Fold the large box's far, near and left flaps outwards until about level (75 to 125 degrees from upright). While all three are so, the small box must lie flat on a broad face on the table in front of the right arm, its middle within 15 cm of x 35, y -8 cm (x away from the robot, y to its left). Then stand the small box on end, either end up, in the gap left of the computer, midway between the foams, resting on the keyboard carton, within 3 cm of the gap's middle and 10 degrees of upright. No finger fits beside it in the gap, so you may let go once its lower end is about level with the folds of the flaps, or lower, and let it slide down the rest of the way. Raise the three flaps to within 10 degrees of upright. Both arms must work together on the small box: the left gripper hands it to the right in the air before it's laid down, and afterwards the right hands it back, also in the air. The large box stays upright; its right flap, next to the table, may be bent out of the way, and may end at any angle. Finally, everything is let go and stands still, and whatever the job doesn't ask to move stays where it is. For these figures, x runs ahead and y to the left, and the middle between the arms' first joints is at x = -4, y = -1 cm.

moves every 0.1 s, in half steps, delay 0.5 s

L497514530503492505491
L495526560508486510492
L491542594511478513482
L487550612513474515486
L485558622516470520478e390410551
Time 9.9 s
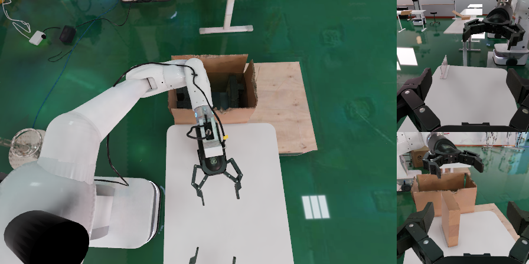C572 R511666223522510597597494478095e440667122 L515665247518508402402503482095e447668351

L485554622516470520485e399396539
L483556623516470520478
L480560625516470520485
L477566632516466520478e419518488
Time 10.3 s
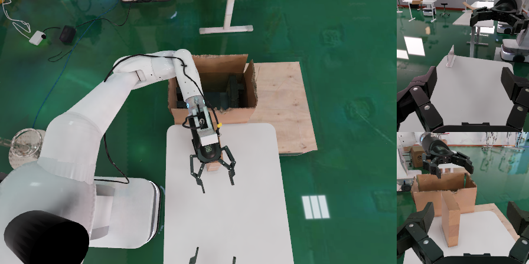C572 R511666223522510597597494478095e440667122 L513671260528515405404498471081e435663357

L473568638516464520485e420524484
L473562629515466518479
L473556621513468515485
L473554621513468515479
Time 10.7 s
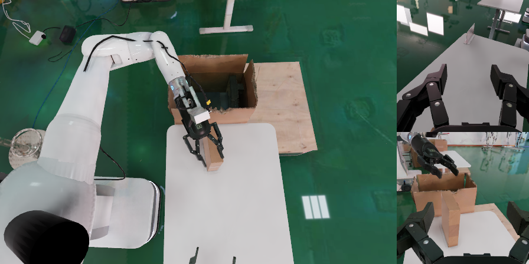C572 R511666223522510597597494478095e440667122 L511680284544528414413491452055e416649363

L473552623513466515485
L471550621513466515485
L469552622513466513491e450478487
L469550622513468513489e454474488
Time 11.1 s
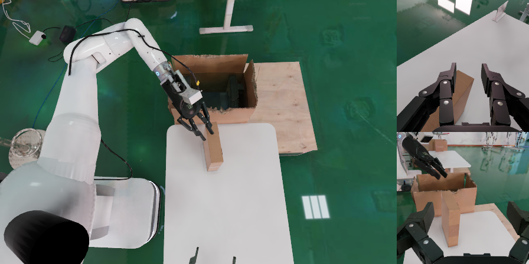C572 R511666223522510597597494478095e440667122 L506692310558543431428487432031e402652361

L467548622513466515495
L468546624513466513500
L466546624514466511500
L464544623514466511500
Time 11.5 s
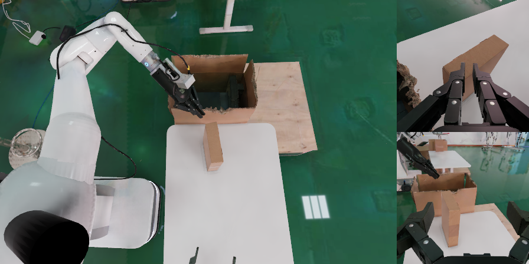C572 R511666223522510597597494478095e440667122 L501702335567555450448487416008e392652357

L463542619514466511500
L470534596510474508500
L477526577509480506500
L487514540503488505500
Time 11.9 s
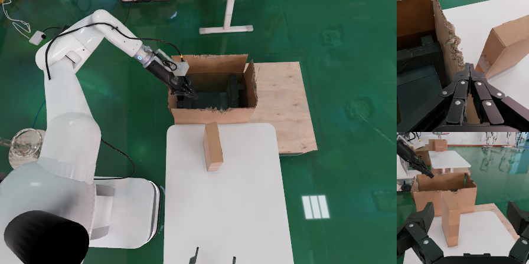C572 R511666223522510597597494478095e440667122 L495712359571565472470492405000e384649355

L493506513
hold
hold
hold
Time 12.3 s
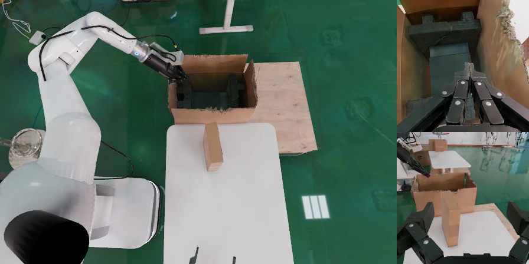C572 R511666223522510597597494478095e440667122 L489719381570571493491499400000e380648353

L480528516502496502500
L462554531501492506500
L446574541500488508500
L445574543500488508500
L420564529499486506500
L402548515500488502500
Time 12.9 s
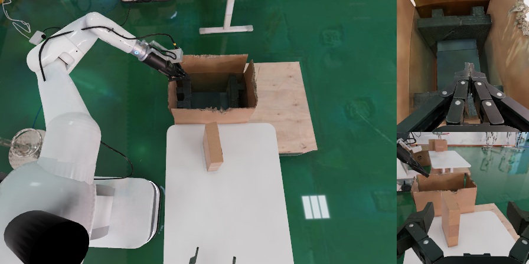C572 R511666223522510597597494478095e440667122 L487721384569572496494500400000e380648352

L388546504498488502500
L388546496498488502500
L403560493498490500500
L420574492498490500500
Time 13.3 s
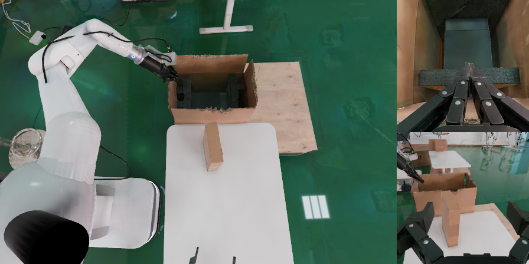C572 R511666223522510597597494478095e440667122 L476735392565576501501500400000e377652350

L447578490498490500500
L461578491498492500500
L477570495498494500500
L484566497498494500500
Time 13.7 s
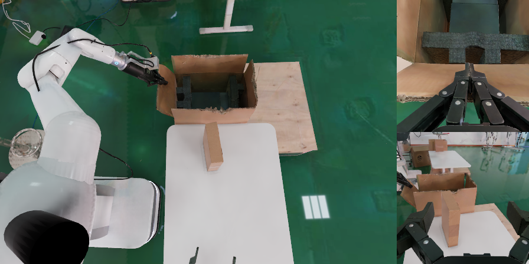C572 R511666223522510597597494478095e440667122 L455745393564577506508500400000e369657341

L526522502501494494500
L562484508502492490500
L593456517503492484500
L600454522504490482500
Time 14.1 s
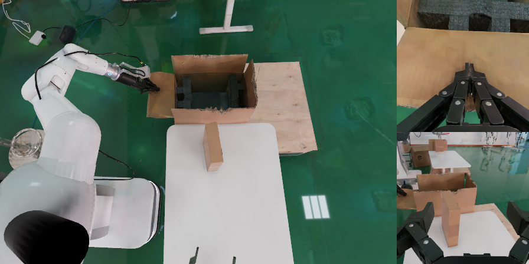C572 R511666223522510597597494478095e440667122 L444759392564577509513500401000e368665335

L602452539506488483500
L599454553505484485500
L593456570505482487500
L590456582507482487500
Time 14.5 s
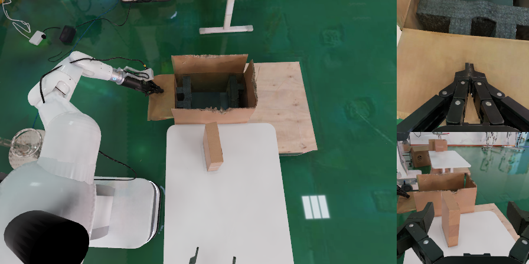C572 R511666223522510597597494478095e440667122 L452762393567573512518499402000e370671333

L575466597507480489500
L560476606506478491500
L530498611503476495500
L512512611503476497500
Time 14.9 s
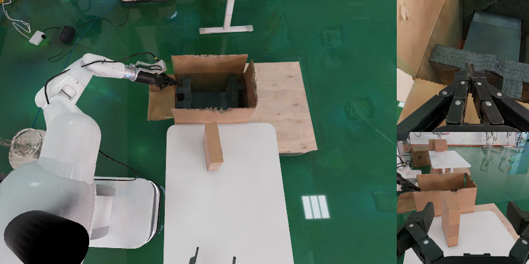C572 R511666223522510597597494478095e440667122 L471752401573565521529499404000e373674334

L502536593502476498500
L501550576502474498500
L501558551500476498500
L500558535500480498500
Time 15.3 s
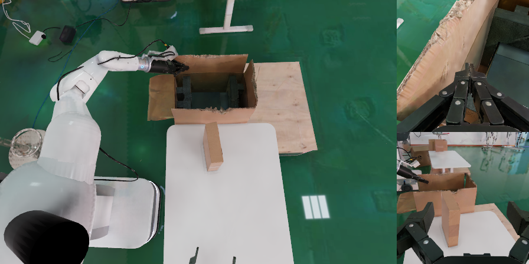C572 R511666223522510597597494478095e440667122 L484747421573559535544499410000e383677340

L499556522500484500500
L498554516500484500500
L522508482500502498500
L544468450501518496500
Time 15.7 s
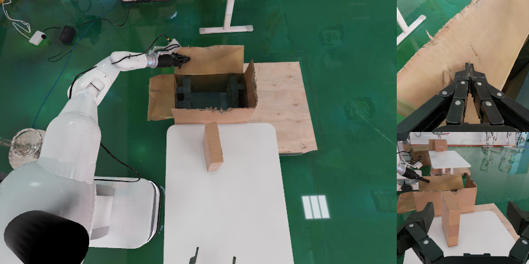C572 R511666223522510597597494478095e440667122 L485755439566558548559500419000e395681343

L565444430503528497500
L575444420502530498500
L589454413502528500500
L595462413502526500500
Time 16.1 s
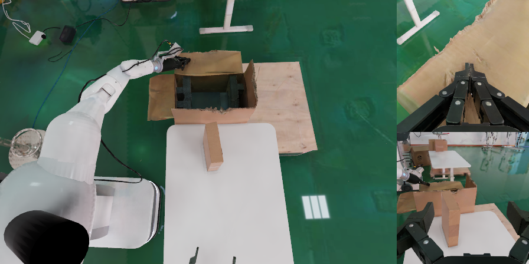C572 R511666223522510597597494478095e440667122 L485765443561557554567500425000e402687340

L600470412502526502500
L604472412502524502500e520476529
L611470414502522502500e534476532
L611472416502520502500
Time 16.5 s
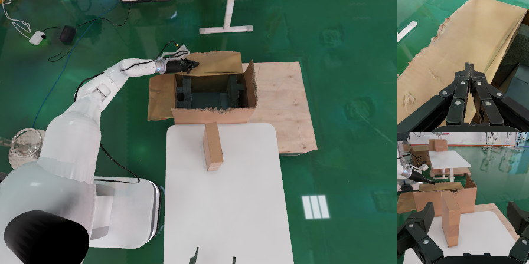C572 R511666223522510597597494478095e440667122 L499754429572555543552499415000e398685341

L616478419503516505500
L616488419501512506500
L619492424503510507500
L619496426501506506500
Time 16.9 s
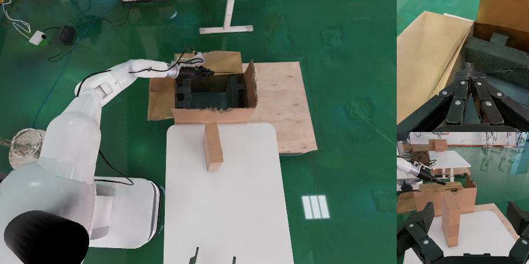C572 R511666223522510597597494478095e440667122 L520749410577556530537498407000e401682345

L619508443501502506500
L617520463499498506500
L605532480497494505500
L596536491497492503500
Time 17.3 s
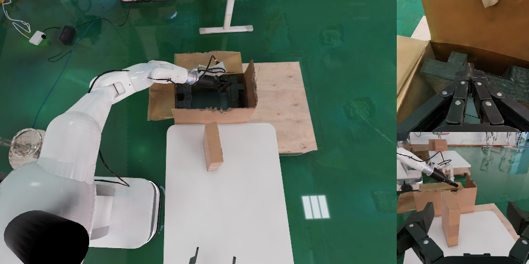C572 R511666223522510597597494478095e440667122 L542746394577560522529499404000e415681348

L571546493500490502500
L551552491500488502500
L531552490498490502500
L523548491498492500500
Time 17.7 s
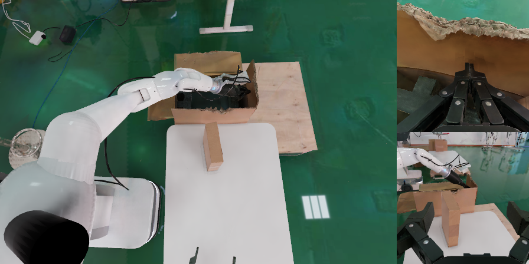C572 R511666223522510597597494478095e440667122 L565750385574564522529500404000e439684342

L514526493
L508506492
L505498497
hold
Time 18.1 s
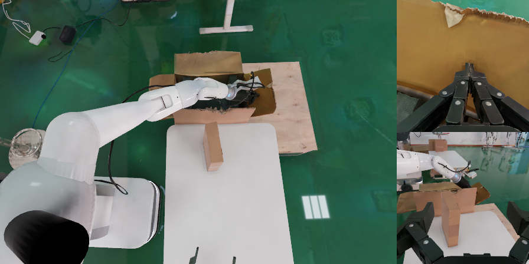C572 R511666223522510597597494478095e440667122 L577760385570566528537500407000e457683333

L502498498
hold
hold
hold
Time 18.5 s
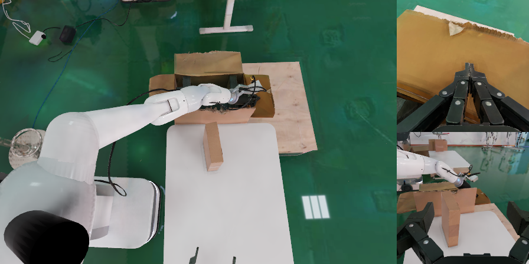C572 R511666223522510597597494478095e440667122 L579765384569566529539499408000e461682329

hold
L487468505500504502514
L474436508502506502506
L457404519506522512513
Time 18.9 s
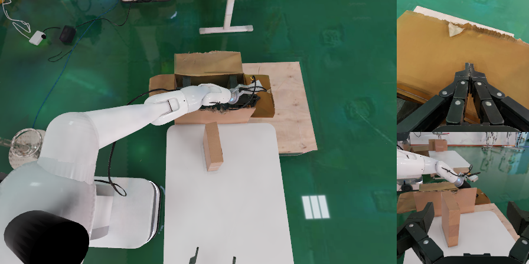C572 R511666223522510597597494478095e440667122 L579765384570566529539499408000e461682330

L446396511506538520509
L448376496506544520523
L446374474508548520518
L441390450507550522526
L441396436508550520518
L439414417508548518525
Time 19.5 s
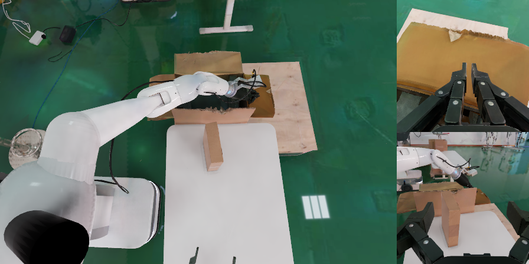C572 R511666223522510597597494478095e440667122 L573752383569570521527503404010e455679338

L437424408508548518517
L434440399508552518525e514434509
L435446395508550518517e501424515
L430462392508550518524
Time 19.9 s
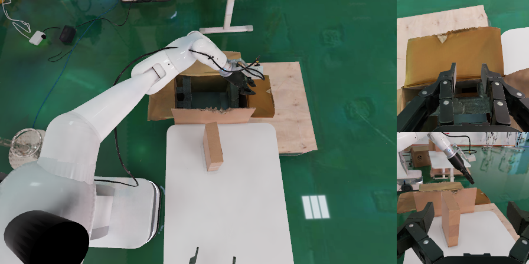C572 R511666223522510597597494478095e440667122 L562729376561579502489511401038e455660350

L430468390509552516516
L428482392509554516517
L428490390509554516509
L432502393509554516506
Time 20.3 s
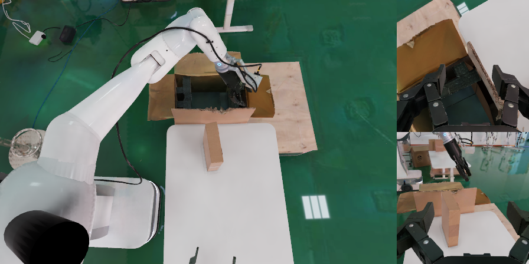C572 R511666223522510597597494478095e440667122 L549715356548587487453513413067e458646353

L434512393509554516500
L439526404509552514500
L443534414510550512500
L456534439508538510500
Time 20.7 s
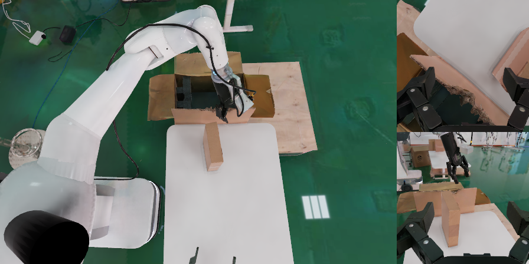C572 R511666223522510597597494478095e440667122 L534711333529593479423510438090e459632354

L469530456504528509500
L484516478503514505500e511484488
L493506492e501482496
L502496498
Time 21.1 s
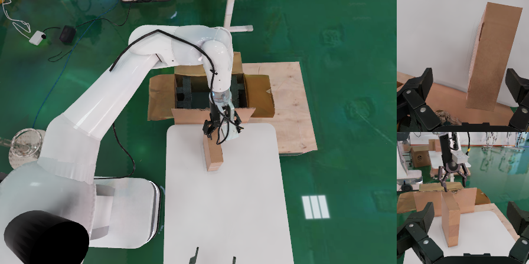C572 R511666223522510597597494478095e440667122 L521714313511597478404504471093e464625350

hold
hold
hold
hold
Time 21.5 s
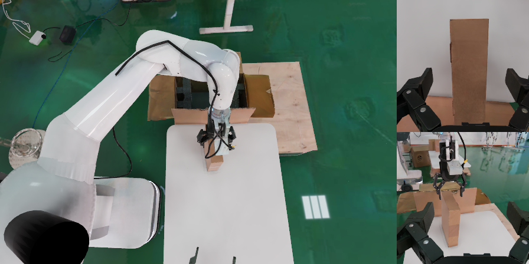C572 R511666223522510597597494478095e440667122 L515719306502598480401499487093e469624346

L500506500
L500512500498500500500
L498516502496498499500
L495518503e488490510
L496516501e490484506
L500512500498498500500
L500514500
